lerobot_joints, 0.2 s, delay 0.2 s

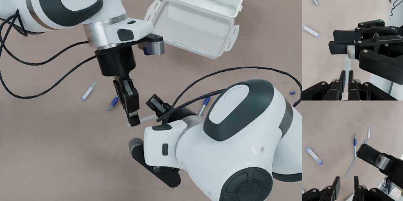R joints 40 5 26 -138 -90 152 3, 287 -30 159, 64 29 -71, 39 68 62, 29. L joints -6 31 -46 -111 -23 114 29, 253 29 171, -67 -24 -71, -64 -29 71, 10. Camera 0 -3 799, 43 -1 -90, 0 -100 1
{"right_j1.pos": 39.5, "right_j2.pos": 5.4, "right_j3.pos": 25.9, "right_j4.pos": -138.1, "right_j5.pos": -89.9, "right_j6.pos": 151.8, "right_j7.pos": 3.2, "right_grip.pos": 33, "left_j1.pos": -5.9, "left_j2.pos": 30.8, "left_j3.pos": -45.9, "left_j4.pos": -110.9, "left_j5.pos": -22.6, "left_j6.pos": 114.4, "left_j7.pos": 28.8, "left_grip.pos": 11}

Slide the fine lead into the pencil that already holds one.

{"right_j1.pos": 39.7, "right_j2.pos": 4.5, "right_j3.pos": 25.6, "right_j4.pos": -138.7, "right_j5.pos": -90.2, "right_j6.pos": 152.0, "right_j7.pos": 3.7, "right_grip.pos": 33, "left_j1.pos": -5.9, "left_j2.pos": 30.8, "left_j3.pos": -45.9, "left_j4.pos": -110.9, "left_j5.pos": -22.6, "left_j6.pos": 114.4, "left_j7.pos": 28.8, "left_grip.pos": 9}
